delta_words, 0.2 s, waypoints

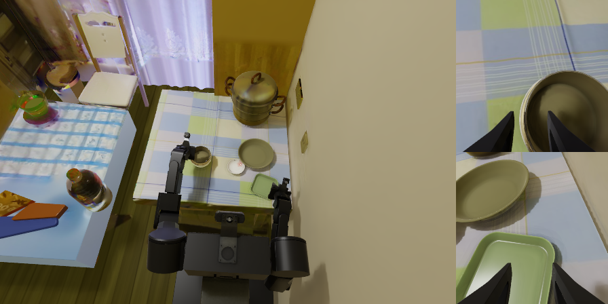R 287 1236 590, 1 51 86, 97 20 -13, 36. L -173 1203 783, 22 73 65, 97 -8 -24, 30. Camera 1317, 2 84 54, 100 -3 0

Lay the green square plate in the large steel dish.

R right 5 down 11 near 6 tipnear 2 cw 1 tipleft 4 close 10 L left 20 up 32 near 7 tipaway 4 ccw 1 tipright 1 open 21
